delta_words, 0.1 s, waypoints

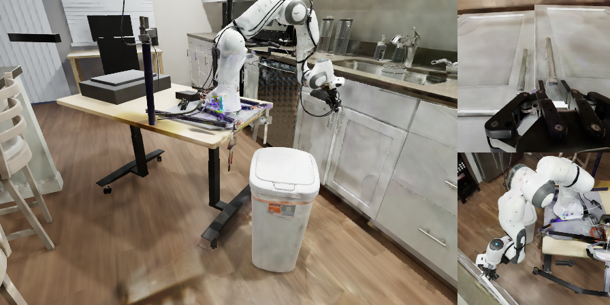R 670 542 1537, 42 90 15, -36 1 93, 30. Camera 314, 0 49 87, 100 0 0

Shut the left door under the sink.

R right 33 down 17 away 11 tipaway 1 ccw 4 close 1
